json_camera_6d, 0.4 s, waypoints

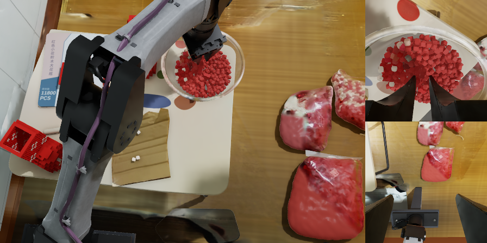R 305 -66 442, 8 -17 98, 100 6 -7, 87. L 40 -144 768, -7 9 99, 92 -38 10, 18. Camera 737, -4 -31 -95
{"right": {"position": [0.305, -0.066, 0.442], "rotation": [0.042, -0.984, -0.176, 0.996, 0.056, -0.071], "gripper": 0.087}, "left": {"position": [0.040, -0.144, 0.768], "rotation": [-0.388, -0.920, 0.055, 0.919, -0.382, 0.097], "gripper": 0.018}}

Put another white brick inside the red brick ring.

{"right": {"position": [0.305, -0.066, 0.442], "rotation": [0.042, -0.983, -0.177, 0.996, 0.055, -0.072], "gripper": 0.087}, "left": {"position": [0.028, -0.146, 0.728], "rotation": [-0.396, -0.916, 0.056, 0.915, -0.390, 0.104], "gripper": 0.019}}
